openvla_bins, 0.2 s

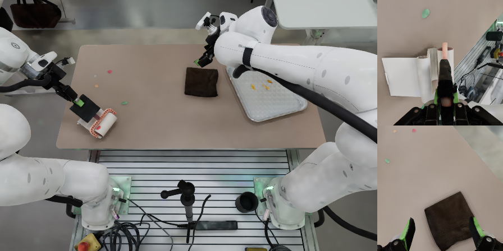R 51 -285 957, -55 8 83, 47 -80 38, 87. L -442 -89 944, 59 61 53, 65 3 -76, 20. Camera 971, -1 -42 -91

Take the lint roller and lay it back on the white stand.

128 128 128 128 128 128 255 126 128 132 128 128 128 1
